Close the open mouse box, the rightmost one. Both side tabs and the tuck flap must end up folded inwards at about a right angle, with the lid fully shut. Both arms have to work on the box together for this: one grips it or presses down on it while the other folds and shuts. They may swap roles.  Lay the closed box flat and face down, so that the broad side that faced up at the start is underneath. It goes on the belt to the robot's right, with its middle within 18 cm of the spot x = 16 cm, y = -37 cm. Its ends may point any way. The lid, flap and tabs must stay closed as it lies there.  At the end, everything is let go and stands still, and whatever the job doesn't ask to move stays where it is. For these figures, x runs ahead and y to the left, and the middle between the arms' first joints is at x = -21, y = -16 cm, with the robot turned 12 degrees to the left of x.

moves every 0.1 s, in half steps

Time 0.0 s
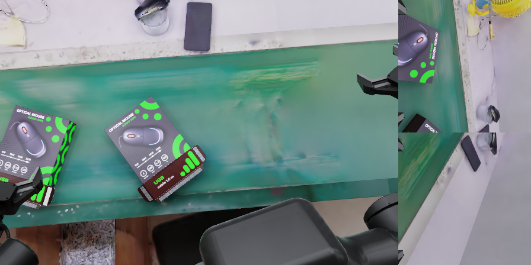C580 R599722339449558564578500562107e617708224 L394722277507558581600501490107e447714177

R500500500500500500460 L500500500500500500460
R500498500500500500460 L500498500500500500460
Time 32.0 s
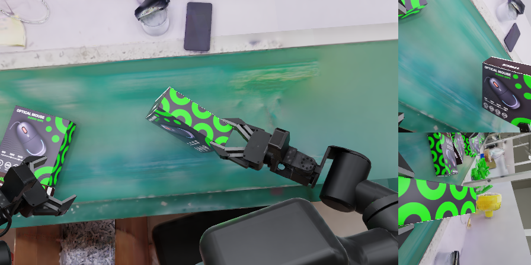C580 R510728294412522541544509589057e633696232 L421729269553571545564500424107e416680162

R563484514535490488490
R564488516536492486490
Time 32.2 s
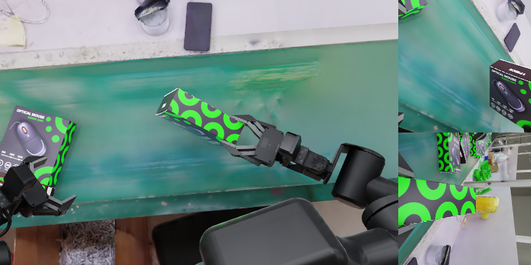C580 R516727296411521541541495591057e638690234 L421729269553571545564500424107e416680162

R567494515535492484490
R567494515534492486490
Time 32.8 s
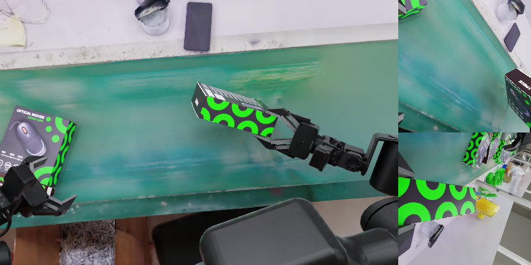C580 R537728301411521541529455584057e647673241 L421729269553571545564500424107e416680162

R561510513534492486490
R560512515534492486490
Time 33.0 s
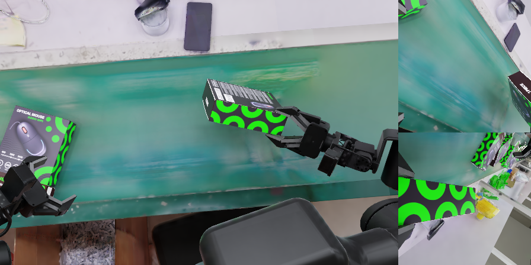C580 R543729302411521542523443579057e648670242 L421729269553571545564500424107e416680162

R556512514534492486490
R555514513535492484490
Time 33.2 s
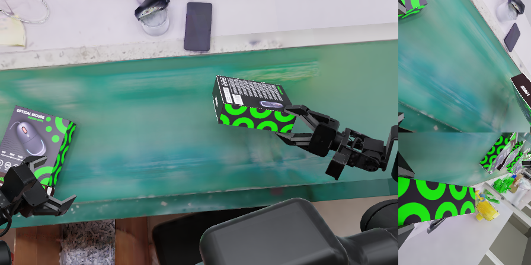C580 R548731303411521542519435573057e649668242 L421729269553571545564500424107e416680162

R551516512534492486490
R548518513534492486490e500504487
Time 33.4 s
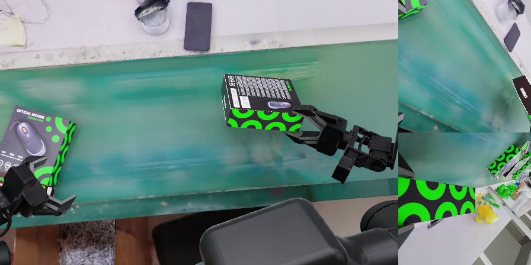C580 R554734304411521541510422562057e649667242 L421729269553571545564500424107e416680162

R544520514534494486490e499510485
R541518515533494488490
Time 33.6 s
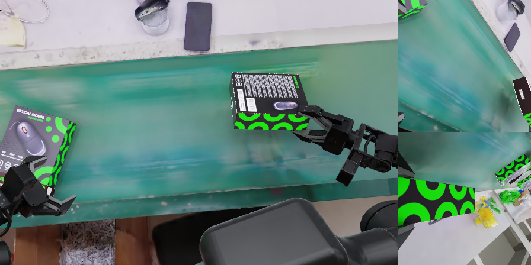C580 R559737305412521542504415552057e649668240 L421729269553571545564500424107e416680162

R534520513533492488490
R529522514534492486490
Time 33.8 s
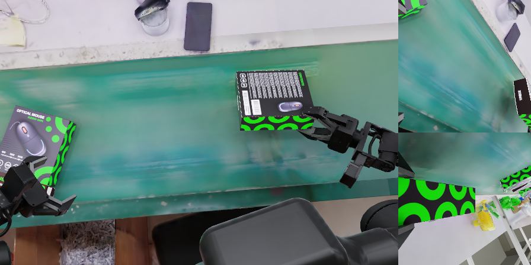C580 R563739306411521541497409541057e649669240 L421729269553571545564500424107e416680162

R522526511534494486490
R518528510534494486490
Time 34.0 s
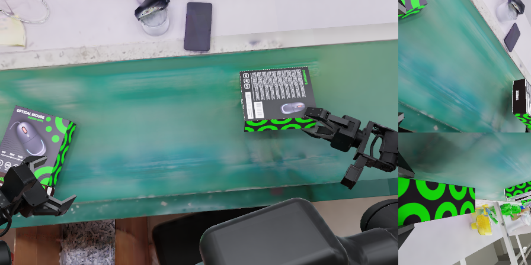C580 R565743306412522541490405529057e648671239 L421729269553571545564500424107e416680162

R510530507535492488490
R506530506533492488490
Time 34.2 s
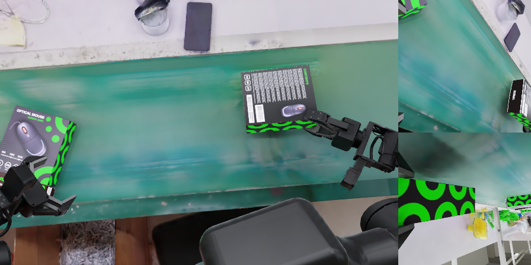C580 R567747307411521541484403516057e647673238 L421729269553571545564500424107e416680162

R501516504519496493490
R496512505514498496490
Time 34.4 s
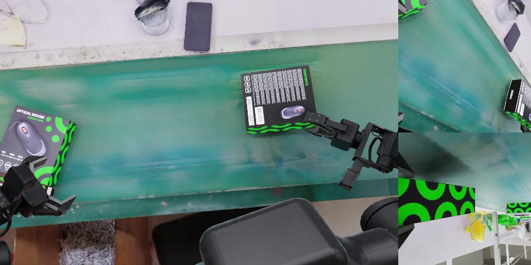C580 R567749307412521541481402510057e646675238 L421729269553571545564500424107e416680162

R496516505518496495490
R497516503516496497490
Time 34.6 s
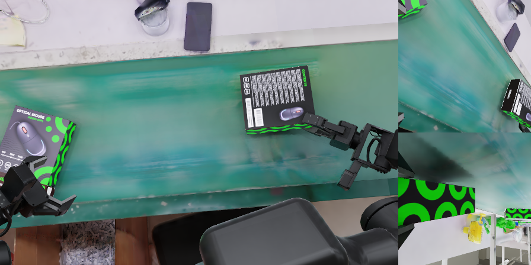C580 R567752307411521541479402504057e646677237 L421729269553571545564500424107e416680162

R497512503513498498490
R497508503511498497490
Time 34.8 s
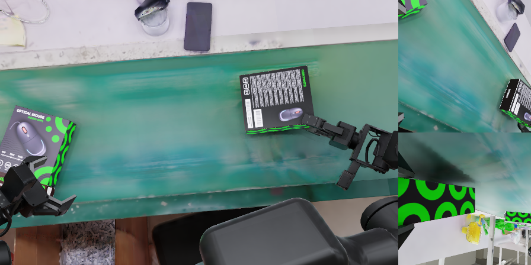C580 R567753307411521542477403499057e645679237 L421729269553571545564500424107e416680162

R497506503
R497504503
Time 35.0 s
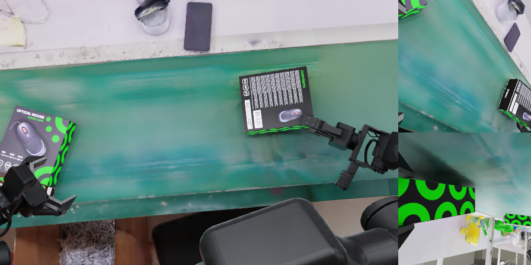C580 R567754307411521542476403498057e645679237 L421729269553571545564500424107e416680162

R497504503
R497506503
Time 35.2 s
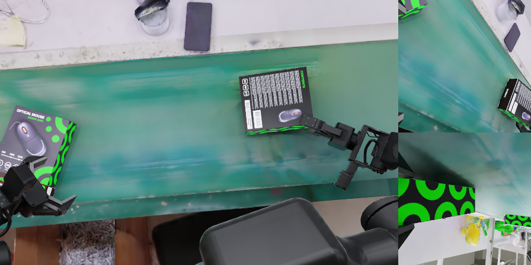C580 R567755307411520542477403498057e644680237 L421729269553571545564500424107e416680162

R497506503
R497502501
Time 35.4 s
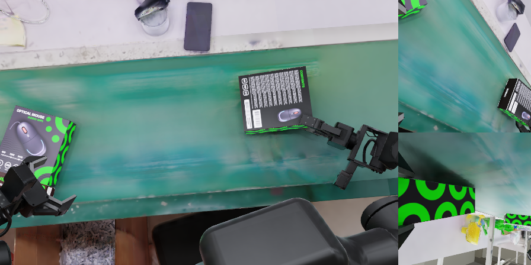C580 R566756307411519542478403497057e644681237 L421729269553571545564500424107e416680162

hold
hold
hold
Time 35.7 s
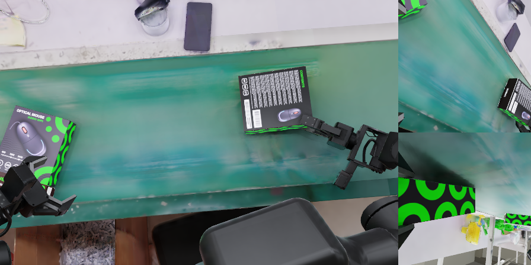C580 R566756307411519542478403497057e644681237 L421729269553571545564500424107e416680162

R500504500488502492524
R500508500476504482524
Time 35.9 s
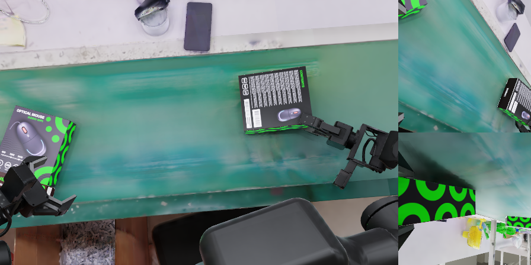C580 R567757308413526542473404504067e644680237 L421729269553571545564500424107e416680162

R504518495473504479520
R502520492475502481506
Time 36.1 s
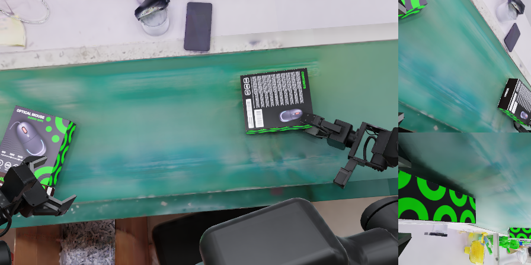C580 R567759308416537541466407514079e646677238 L421729269553571545564500424107e416680162

R513512487487500489500
R521498488
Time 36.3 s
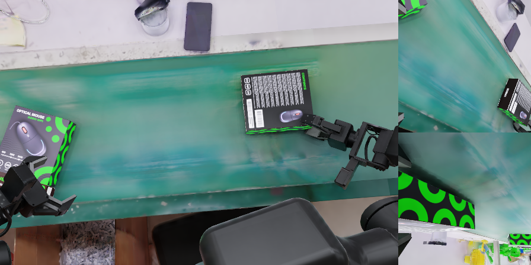C580 R569760306417541539463409517079e647675239 L421729269553571545564500424107e416680162

R533500481
R540500481
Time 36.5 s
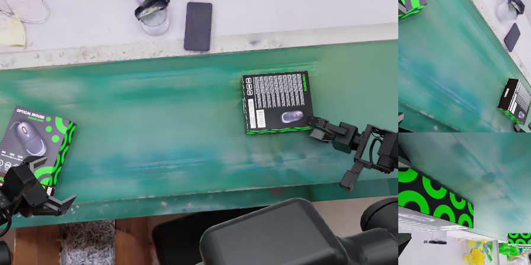C580 R572759305417540539464408517079e648672239 L421729269553571545564500424107e416680162

R557474474
R569446468
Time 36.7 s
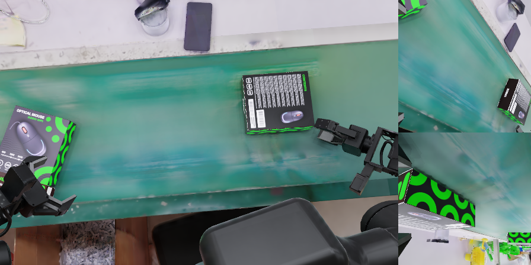C580 R578756303417540540464408516079e649667237 L421729269553571545564500424107e416680162

R559422467
R547408471
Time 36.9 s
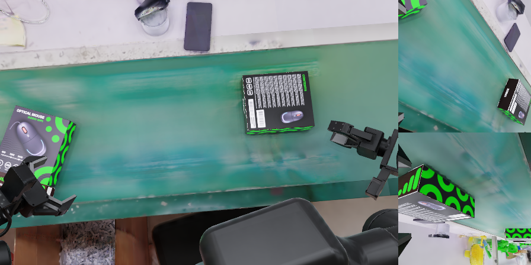C580 R583747300417541539463409517079e651660233 L421729269553571545564500424107e416680162

R526442485
R509480497
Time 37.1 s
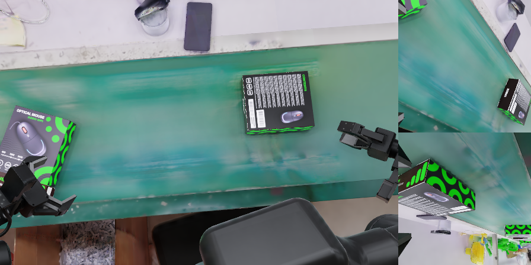C580 R586743299418541539463409517079e652656229 L421729269553571545564500424107e416680162

R499496497
hold
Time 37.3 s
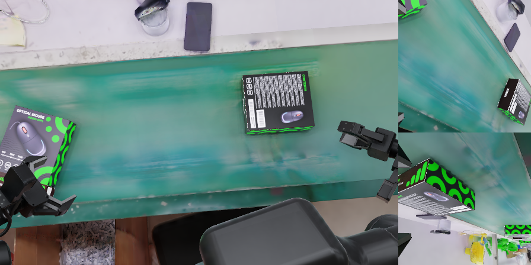C580 R586742299418541539463409517079e652656228 L421729269553571545564500424107e416680162

hold
hold
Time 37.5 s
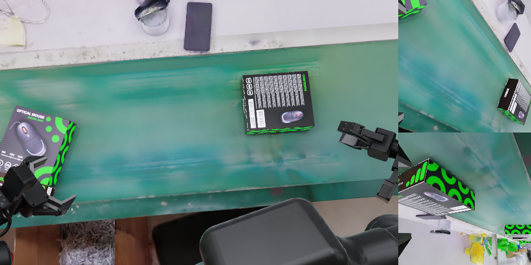C580 R586742298418541539463409517079e652656228 L421729269553571545564500424107e416680162

hold
hold
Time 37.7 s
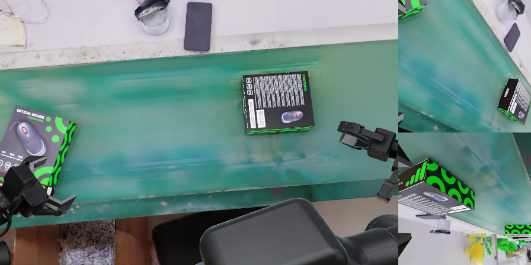C580 R586742298417541539463409517079e652656228 L421729269553571545564500424107e416680162

hold
hold
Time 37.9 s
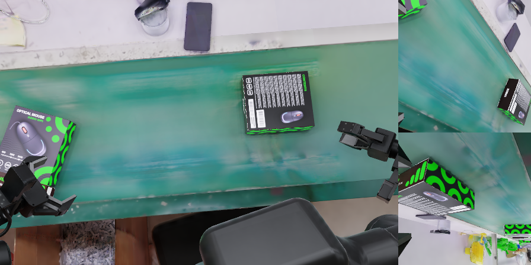C580 R586742298417541539463409517079e652656228 L421729269553571545564500424107e416680162

hold
hold
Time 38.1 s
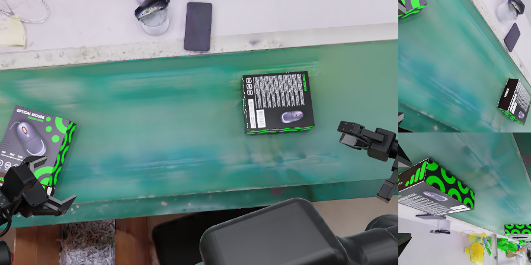C580 R586742298417541539463409517079e652656228 L421729269553571545564500424107e416680162

hold
hold
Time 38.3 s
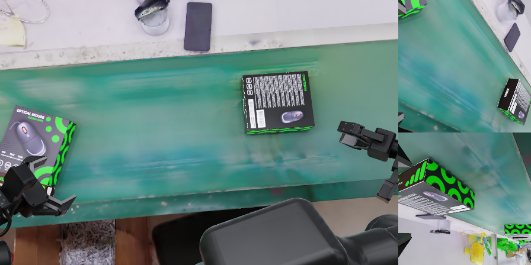C580 R586742298417541539463409517079e652656228 L421729269553571545564500424107e416680162

done
